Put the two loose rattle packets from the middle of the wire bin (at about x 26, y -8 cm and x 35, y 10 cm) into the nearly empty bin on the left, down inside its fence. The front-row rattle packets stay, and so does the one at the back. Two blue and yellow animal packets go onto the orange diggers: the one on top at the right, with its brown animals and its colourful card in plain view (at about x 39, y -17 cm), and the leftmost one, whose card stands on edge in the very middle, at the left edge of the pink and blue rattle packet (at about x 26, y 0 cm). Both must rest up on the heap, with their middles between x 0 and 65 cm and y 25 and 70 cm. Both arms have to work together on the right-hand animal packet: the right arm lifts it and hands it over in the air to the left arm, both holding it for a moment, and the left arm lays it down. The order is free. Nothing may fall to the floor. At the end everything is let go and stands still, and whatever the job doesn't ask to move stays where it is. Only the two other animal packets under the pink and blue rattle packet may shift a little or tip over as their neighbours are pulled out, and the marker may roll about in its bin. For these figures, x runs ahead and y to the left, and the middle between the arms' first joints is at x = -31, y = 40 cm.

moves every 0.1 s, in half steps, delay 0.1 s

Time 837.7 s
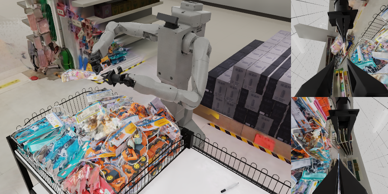C534 R413715650522516404476405478001e426693808 L422712637411513543523596517034e573743608

R500478497496496501500 L496502501
R500474497496494501500 L497502503501500501500
R497478497
R497484497 L497502503
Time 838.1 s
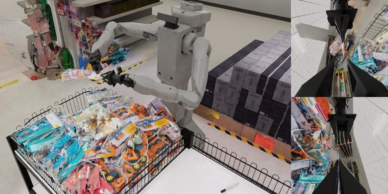C534 R414713650525516404478405479001e426693808 L422712637410512543522596519034e573744608

R499488499 L498502504
R497490500
R497490500
R497490500
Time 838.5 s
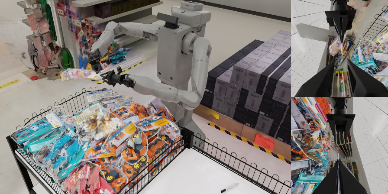C534 R414713650525516404478405479001e426693808 L422712638411512543522596519034e573744609

R497492500e501508501
R497494500
hold
R503518503
hold
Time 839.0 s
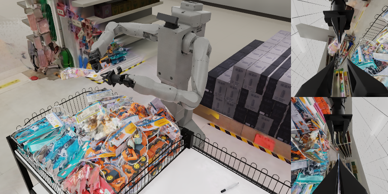C534 R414714650525516404477405478001e426694808 L422712638411512543522596519034e573744609

R497484497
R499492499
R500506500
R500504500
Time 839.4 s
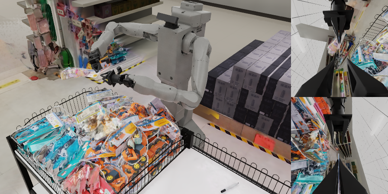C534 R413711650524514404478404480001e426694808 L422712638411512543522596519034e573744609

hold
hold
hold
hold
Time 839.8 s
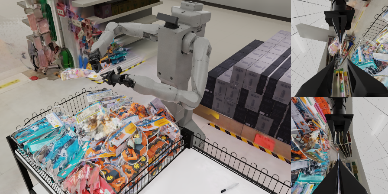C534 R414712650525515404478405480001e426694808 L422712638411512543522596519034e572744609

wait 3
L489500502501500499500
L479502503503500497500
L460502512504502499500
L452502518
L459500520503502497500
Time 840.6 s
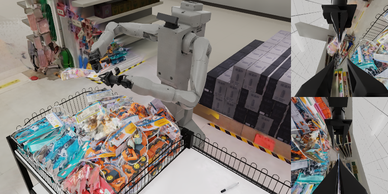C534 R414712650525515404478405480001e426694808 L416715638411512543523595522034e568744611

L468496521
L472498514
L474500510
L480502510
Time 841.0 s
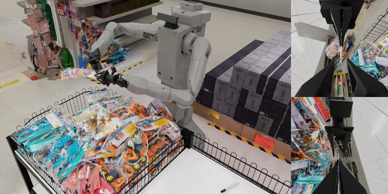C534 R414712650525515404478405480001e426694808 L410714642411512545524594522034e562744613

L484500509
L491498505
L490498506
L487500506
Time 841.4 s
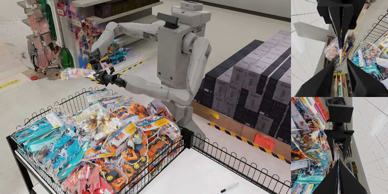C534 R414712650525515404478405480001e426694808 L408715643411512545524594522034e559744614

L485500508
L488498505
L493498504499500501465
L496500501499500501465
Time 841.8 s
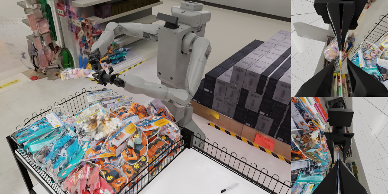C534 R414712650525515404478405480001e426694808 L406715644411512545524594522021e558743615

L499500501500500500479
hold
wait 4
R500500500500500500536
R500500500500500500536
